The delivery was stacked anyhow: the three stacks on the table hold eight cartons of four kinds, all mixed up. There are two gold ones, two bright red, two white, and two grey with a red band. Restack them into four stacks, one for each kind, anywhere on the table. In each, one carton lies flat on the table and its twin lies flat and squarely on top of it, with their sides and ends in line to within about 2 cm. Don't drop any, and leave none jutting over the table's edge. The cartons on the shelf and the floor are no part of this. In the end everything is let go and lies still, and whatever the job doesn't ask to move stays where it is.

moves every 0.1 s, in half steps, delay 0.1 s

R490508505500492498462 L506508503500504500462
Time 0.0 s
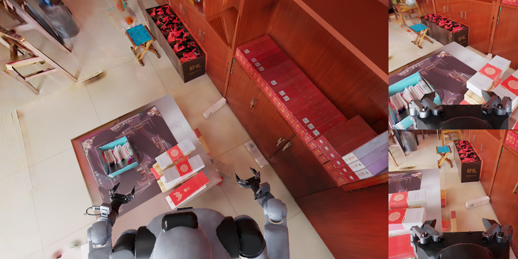C565 R564799327470559575593499538090e580757182 L403798307513558581598503483090e418749160

R483516512498486496462 L511516507500508502462
R470530521495476492472 L521532512498514504472
R459540529495466488491e606488571 L530542515498518504491e442494518
R448550538495458487500e626484601 L538552520498524504500e431496528
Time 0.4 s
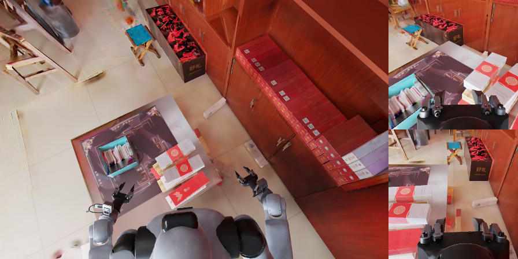C565 R558804331461562568585495553053e592757192 L408803310518558579596506474053e412749163

R440560541494454485500 L542562520496526504500
R436560545494452485500 L545562523496528504500
R436560545492452485500 L545562525499528506500
R439560547492452483500e575480673 L545562525499528506500
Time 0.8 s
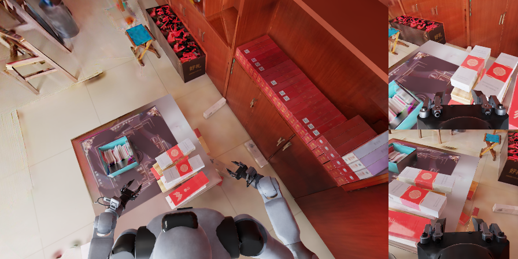C565 R542817341446570547557489582053e614755224 L418816315532560573588510453053e397752172

R441560547494454483500e551484674 L547562523496526504500
R443560546494454483500 L543560524497526506500
R443560546492452483500 L545560523499528506500
R445556548494452483500 L543560524499528506500
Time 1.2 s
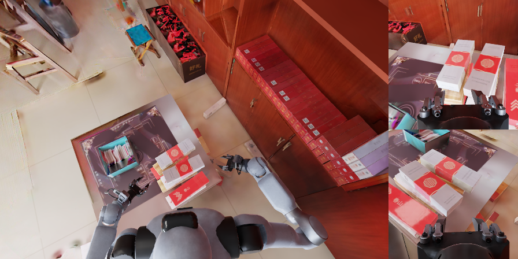C565 R530829350444579523523488597053e616758255 L427828320543563565576513436053e387757184

R443554550494454485500 L539562522497528506500
R444556544492454485500 L536562520497526506500
R448556544494454485500 L534562520499526506500
R456558541494456485500 L532562517499528506500
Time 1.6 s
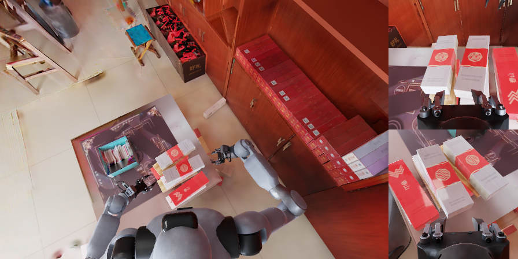C565 R519839357448585503491491599053e605764279 L434838324551565556563515424053e382762196

R462558536492456485500 L526562517499528506500
R471552529492460485500e428486600 L520554514499522506500
R479544524495466487500e439476587 L515548510497518506500
R494534517497476488500 L513534507498514502500
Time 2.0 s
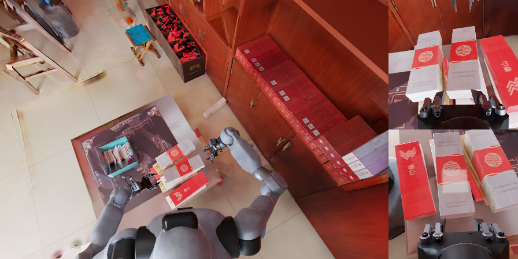C565 R512849362458590485461497592053e590765298 L439849326557569546548517414053e380766207

R497524508497486492500 L507522507500510502500
R500514504498494496500 L502514502
R500506502e499488512 L502504500
Re505488508
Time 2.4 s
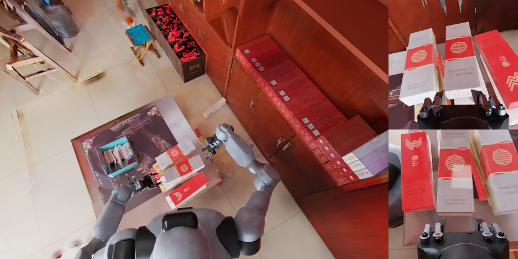C565 R510852363462590481455500589053e585763304 L440851327558569543544518412053e380768211

R506500501
R504500502
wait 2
R504516498 L502520498
R506534495 L502534498
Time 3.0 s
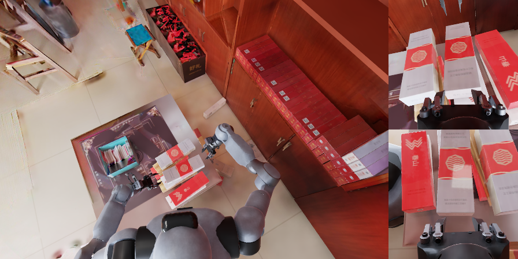C565 R512853364462591482455499589053e585763305 L440854327558569543544518412053e382770211

R503552492 L502548498
R497558490e488504505 L500554502
R489550489e489500507 L507550505
R487542489 L513542509
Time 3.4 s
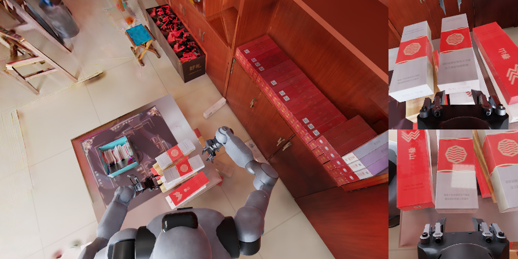C565 R511864362462591482456500590053e583764305 L441864327558569543544518412053e385773213

R472526487 L522524514
R470516481 L528514515
R466508482 L530504519
R462502482 L530500519
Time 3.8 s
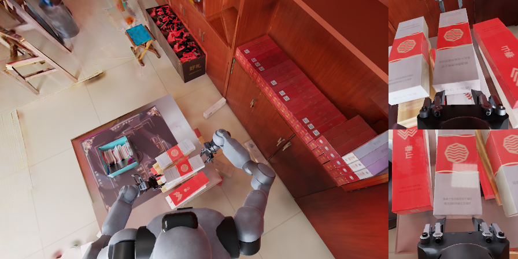C565 R509867361464592482457500590053e581765305 L445868329557570543544517412053e387776215

R462486482e505492506 L528480515
R460472480499496506500e511486507 L525464509
R446450466499496508500 L513442493502502498500
R431434453499494508500 L500424482502502500500
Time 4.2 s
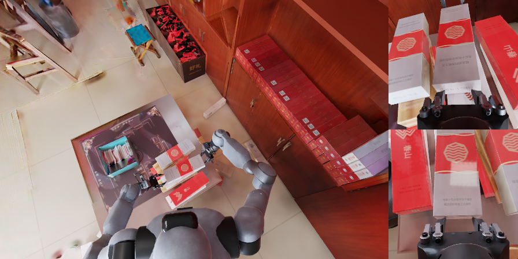C565 R508863360465592483458501591053e583764305 L444865328555572542545516412053e386774213

R403446424497492510500 L473434455499502506500
R383462402495494513500 L454448431497500510500
R373482387496492515500 L443470418495498513500
R375490385496492515500 L445482415495498511500
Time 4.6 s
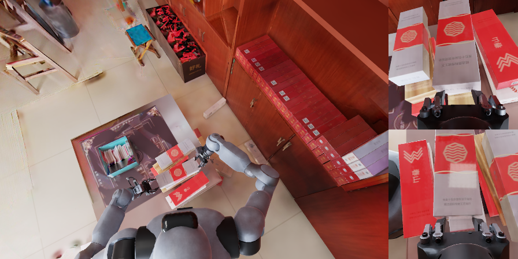C565 R494857347463591483458500591053e585765302 L430859314546580539545517412053e378762204

R375494383495492513500 L442488414495500511500
R375494383495492513500 L442488414495500513500
R375494383496492515500 L443488416495498513500
R379494382493492513500 L445490415493498513500
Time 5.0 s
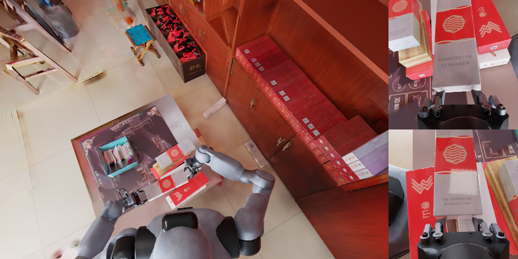C565 R476860329459589481458500591053e580772298 L412860295534587535546517413053e373746193

R378492380493492513500 L445492417493500513500
R379492382495492513500 L443492420495500513500
R380492380495494513500 L445492419495500511500
R382490380493494513500 L445492419495498511500
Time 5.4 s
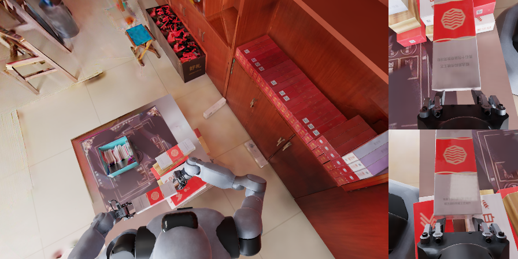C565 R457862310457588479457500590053e571779294 L394861276522593529546517413053e372732185

R382488380494492515500 L445496419495498511500
R380488380494492515500e430548451 L443500420495498511500
R385506384493494513500e426548444 L446516425495500511500
R389520387493496513500 L450532429495500511500
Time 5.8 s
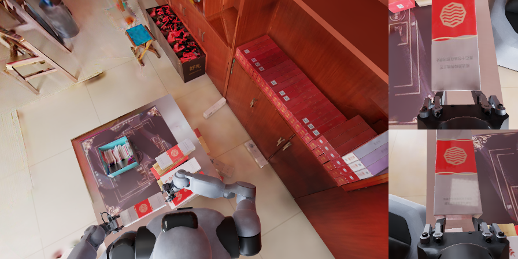C565 R439866291453585477455500590053e561787287 L377864256508597523546517413053e375725179

R414538411495496511500 L475550454496500504500
R434546427493494509500 L495564470498500500500
R453536453495496509500 L512552499
R462520464497496508500 L521540512504502496500
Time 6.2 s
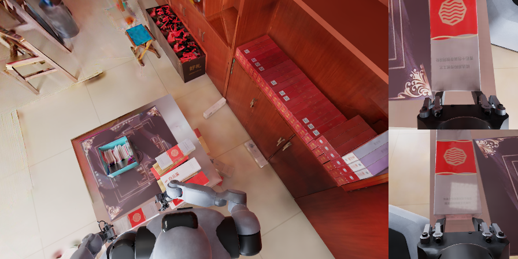C565 R431880282452584476455500589053e551792280 L368877246502598519546516413053e376728179

R467498471497496508500 L526518519505502493500
R465480474497496508500 L526502519505502493500
R463472474497496508500 L524496520506502495500
R465472474497496508500 L526494519506502495500
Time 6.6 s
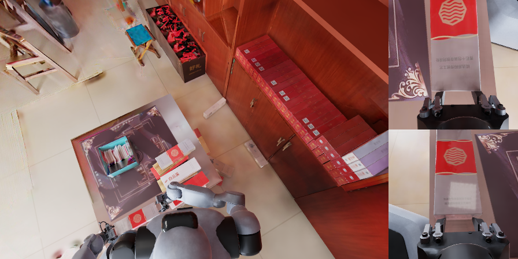C565 R431882282452584476455500589053e550792279 L368878246502598520546517413053e376730180

R465474476497496508500 L526496519505502493500
R465474476497496508500 L526496519503502494500
R465474476497496508500 L526494519503502494500
R465472476497496508500 L526494519506502495500
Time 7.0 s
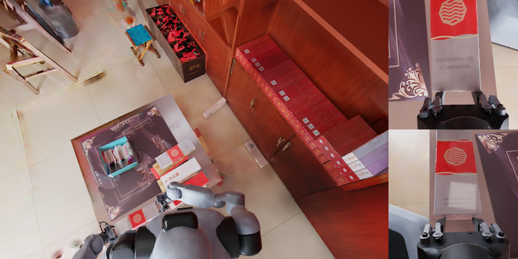C565 R431882282452584476455500589053e550792279 L368879246503598520546516413053e376730180

R465472476497496508500 L526494519506502495500
R465472476497496508500 L528494519503502494500
R465472476497496508500 L528494519503502494500
R465480474497496508500 L524506521506502495500
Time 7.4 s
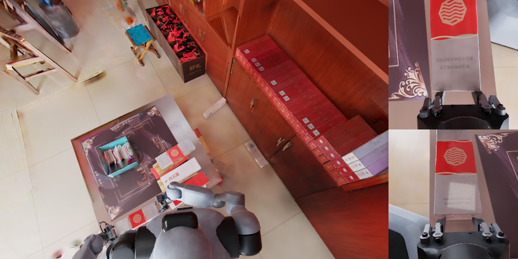C565 R431882281452584476455500589053e550792279 L368879246503598519546516413053e376731180

R465486474497498508500 L525516523506504495500
R465496470497498508500 L524528520503504494500
R463500470497498508500 L522536520503504494500
R463500472497498510500 L524534518505504493500
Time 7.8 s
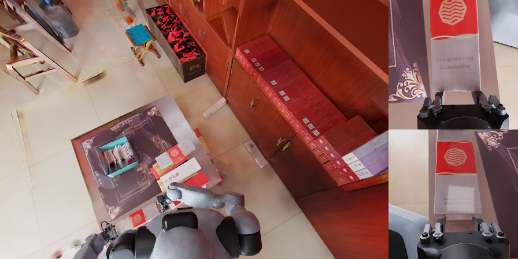C565 R431886281452585477456500590053e549793278 L367884246502598519545516412053e376735181

R463500472497496510500 L526528517505502493500
R465494474497496508500 L528518517503502494500
R463488476497498508500 L528510521505502493500
R478492484497496508500 L520504514505500493500
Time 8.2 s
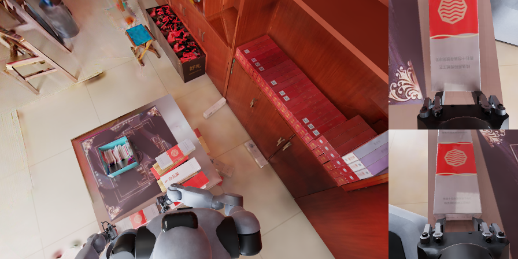C565 R431889281451584476456500590053e548793277 L367889246503598519545516412053e377739183

R493496493497494508500e502494516 L511502507505500493500
R506500501497494506500e510492519 L500500502506500495500
R519504508 L488500497504498498500
R519494508 L481492492
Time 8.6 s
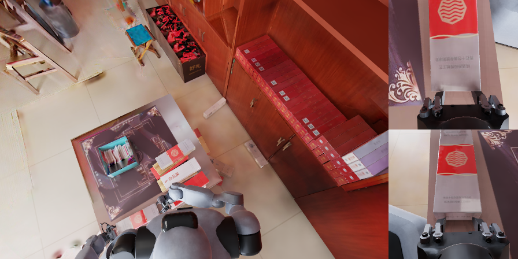C565 R433890281449582474453500588053e550792279 L366889245505597522546517413053e377738182

R519486510 L477482492
R505456510 L486458502
R503436508 L497440510
R507414525504498500500 L511420529502500498500
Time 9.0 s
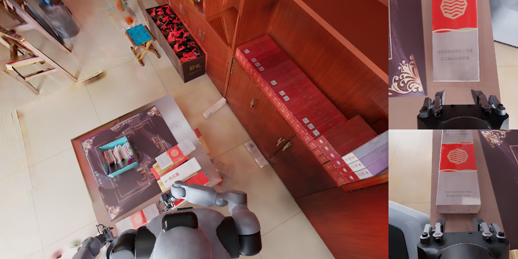C565 R436883283450582474454500589053e555790282 L364883244505598522546517413053e375733181

R514400541 L523406542503500494500
R528410577508498497500 L538414576507502491500
R543428598512498495500 L553430595507502491500
R551450615513498493500 L563452614509502491500
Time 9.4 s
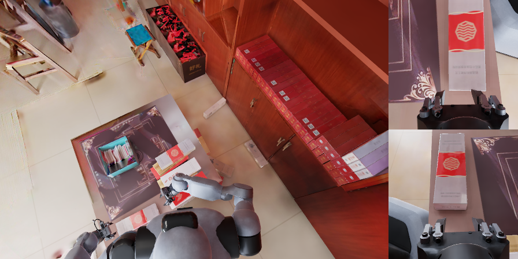C565 R443867296453585477452498588053e561785290 L371867256510597523548516414053e373725182

R555468617511496493500 L567470619509502489500
R557478621511498493500 L571478619509500487500
R562484624513500491500 L569480617509500487500
R561482622513498491500 L571480617509502489500
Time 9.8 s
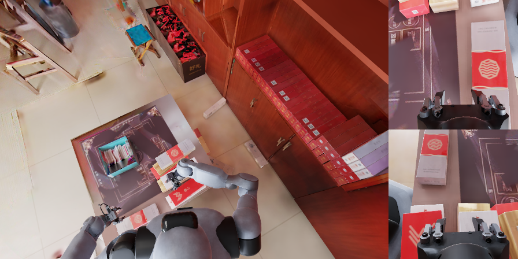C565 R456861323460590484450493586053e566776301 L386862281519594529550516415053e369733191

R561482622513498491500 L569480617509502489500
R562484624513500491500e505468532 L571480617509500487500
R561484622511500491500e501468532 L567480617509500489500
R561482620511500491500 L567480617509500489500
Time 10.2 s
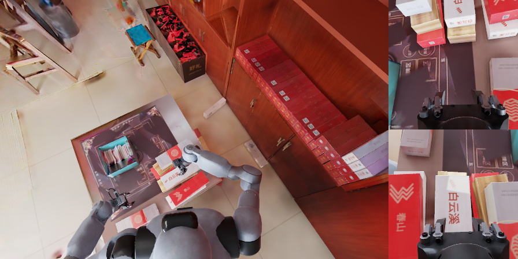C565 R468858347466594491448489585053e568768308 L400858304527590534551516416053e369745201

R564482624513500491500 L567480617509500487500
R563482622511500491500 L565480618509498489500
R563482622511500491500 L563482616509498489500
R561482622513500491500 L569480615509500487500
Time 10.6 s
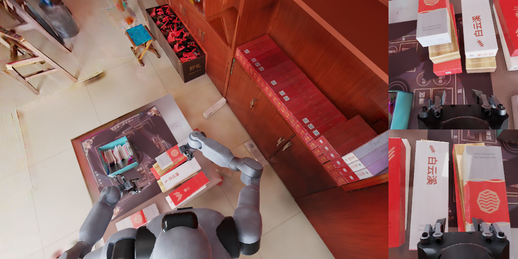C565 R480855369472596498447486583053e567762314 L412855324533586538553516417053e372758212

R559482618513500491500 L563482616509498489500
R553486603509500491500 L555482603509498491500
R546488590507500493500 L550486587507500491500
R531492563506500495500 L533490563503500494500
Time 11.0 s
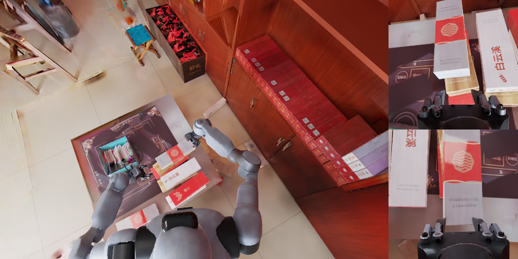C565 R491851390477597505445483582053e563756320 L424852345539581543554517418053e378770224

R523496546506500495500 L523492546504498496500
R508500521 L509496523
R499500506 L503500506
R496500498
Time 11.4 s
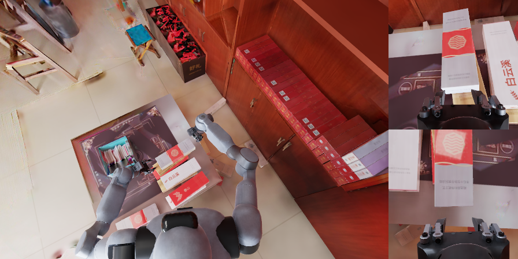C565 R494851396479598507445482582053e560754322 L427851350541580544555517418053e381773229

R496500498
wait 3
R498514500 L498516502
R500530500 L498532502
R504550498 L504548500
R506560495 L504554502
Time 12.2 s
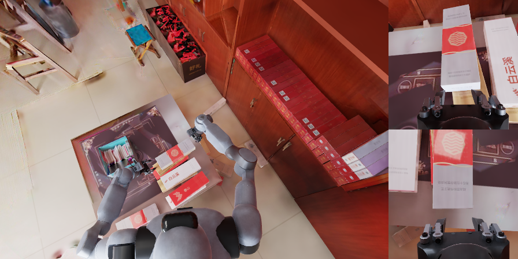C565 R493857397478597508444481581053e557755321 L427858350540580545555518419053e383775230

R499552492 L509548505
R495544488 L513540509
R486528485 L524524516
R480518478 L528514517
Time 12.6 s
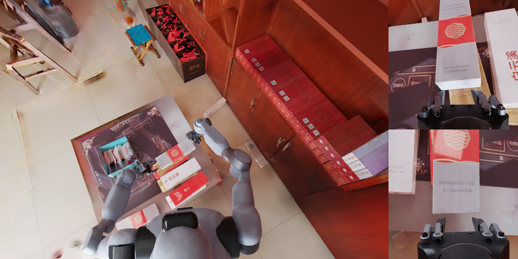C565 R491864394479598507445482581053e553758320 L430865352540580544555517419053e387778233

R474508479 L531504523
R463504476 L535500524
R465490476 L534480518
R465476476497496506500 L531464511504504496500
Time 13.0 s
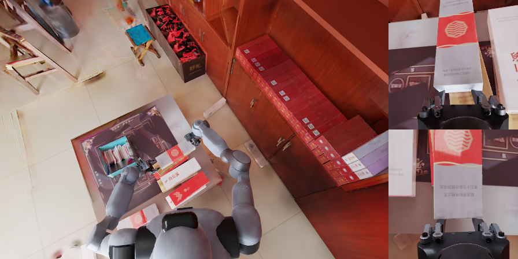C565 R491864394482598509446482582053e554758320 L430867354537582543557517419053e388779234

R458456462495496511500 L519440492504506496500
R448440451493496513500 L508422479502504498500
R431450419490494517500 L486430449500504502500
R420466392486494522500 L474448422500506504500
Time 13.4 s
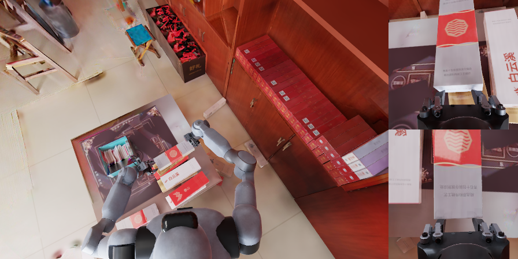C565 R487856387477597506447482583053e561759318 L427858347536584541556517419053e383774229

R414486373484494524500 L466470405499504506500
R416494372486494524500 L465482403497504506500
R416500370486496524500 L465488403497504506500
R416500370487496526500 L464490405497504506500
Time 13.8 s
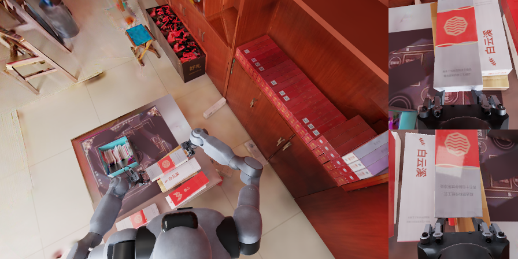C565 R475856365465593498449482584053e568765311 L414857326529588537554517417053e374762214

R418498370485494526500 L466490405496504504500
R420496370484494524500 L466490405498506504500
R418496370486496524500 L464490405499506506500
R419496368486496524500 L466492405497504506500e494432440
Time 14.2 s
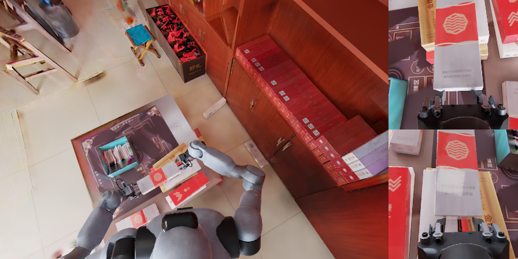C565 R462858343452587490450482585053e571772303 L401858305523592533552518416053e370747201

R421496368484496524500 L468492405496504504500e500436442
R422492370484494524500 L466492407496504504500
R420492370487494526500 L464492407497504506500
R417490368487496526500e487546437 L464494407497504506500
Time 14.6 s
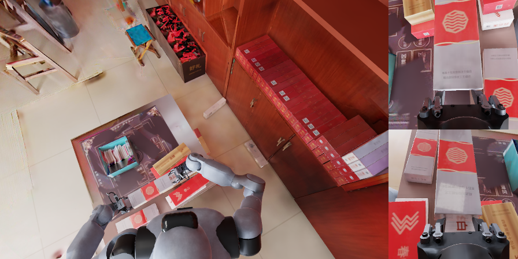C565 R450859321441579484452482586053e572780293 L389859284516595528550517415053e370734189

R421492366484496524500e483544433 L466496405497504506500
R419488368487496526500 L464496407497504506500
R420490372487496526500 L466498409496502504500
R419492368487494526500 L464504407496502504500
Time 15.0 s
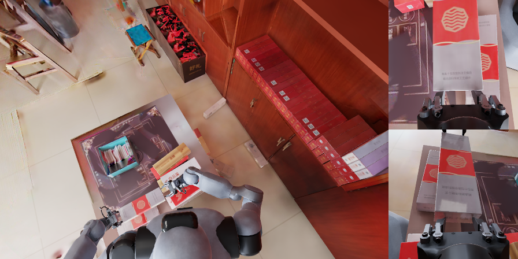C565 R439862298431568477454482587053e570787281 L377860262508597524548517414053e374724180

R427500383488494523500 L472512423498504504500
R439508398488496519500 L483520439498504502500
R454512431491498513500 L501524470
R467512451495496511500 L513526489
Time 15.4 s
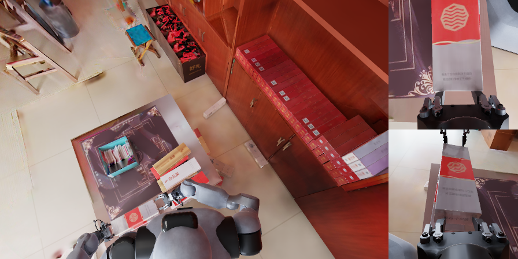C565 R430867282425560473455483588053e566791274 L368864246503598520546517413053e377720175

R475496471497496508500 L521514506504502496500
R477486476497498506500 L526502513504502496500
R478480480497498506500 L526496517504502496500
R478480480497498506500 L526496517504502496500
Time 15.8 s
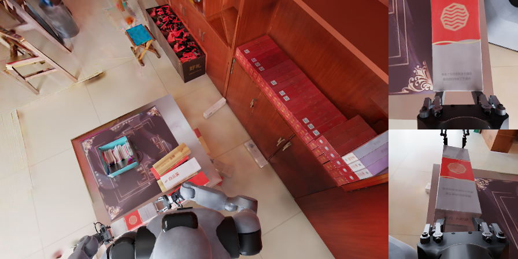C565 R429869280424559473455482588053e565792272 L367867245502598520547517413053e377721175

R478480480497498506500 L526496519503504494500
R480480480497498506500 L528494519505504493500
R480478482497498506500 L526494519505502493500
R478478482497498506500 L526494517503502494500
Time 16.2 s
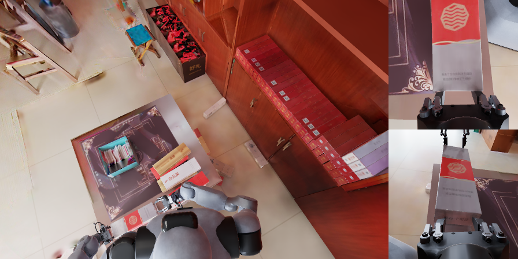C565 R430869280424559473455483588053e565792272 L367867245502598520547517413053e377721176

R478478482497498506500 L526494519503502494500
R478478482497498506500 L526496519506504495500
R478478482499498506500 L526496519506504495500
R478478482499498506500 L526496517503502494500
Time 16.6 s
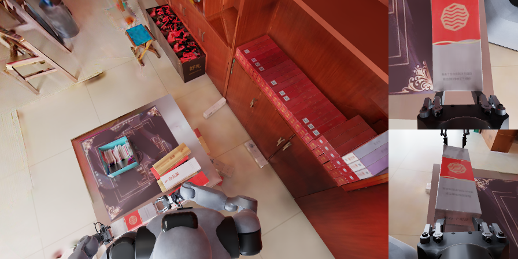C565 R429869280424559473455483588053e565792272 L367867245502598520546517413053e377721176

R480484480497498506500 L528506519503504494500
R480492480497498506500 L526518519503504494500
R482502478497500506500 L526530519503504494500
R479508476497500506500 L524536520504506496500
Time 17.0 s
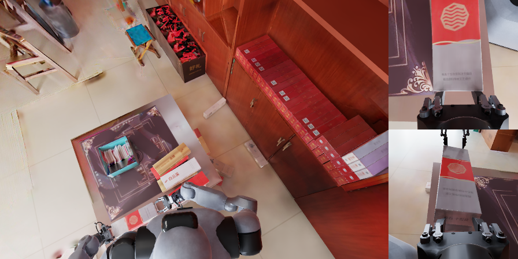C565 R430873280424559474456483588053e564792272 L367872246502598520546517413053e376725177

R479510476497500506500 L526534517503506494500
R478506480499498506500 L528528517503504494500
R478498480499498506500 L526518517503502494500
R480498482 L532510517505502493500
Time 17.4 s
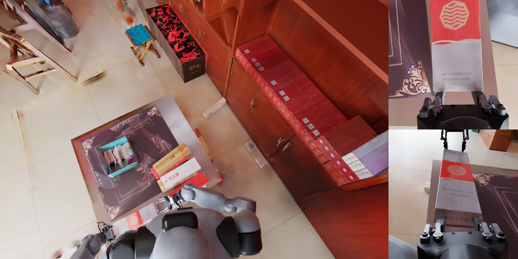C565 R430876280423558474457482588053e563793271 L366877246502598520545517412053e376729179

R489502487e489498511 L525504511505502493500
R495508492496496504500e492496517 L519502506505500491500
R510508499498494502500 L506500499503500492500
R521510506 L493500491
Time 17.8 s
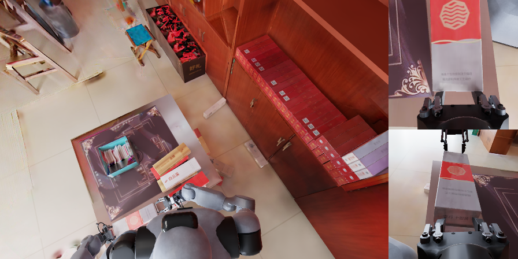C565 R430877280422556472455482588053e563792273 L366878246504598522545517413053e376729179

R525500507 L487492489
R525494509 L481484490
R515462508 L488460497
R505438508 L496440502
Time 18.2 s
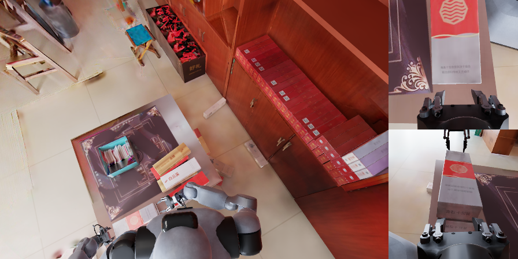C565 R434874281423557471455483587053e567791274 L363874243505598521546517413053e376725178

R518418518500500498500 L520420514502500498500
R537406526502498496500 L537408522
R572430553503498492500 L577432542501498492500
R594456568503498488500 L607460559501498488500
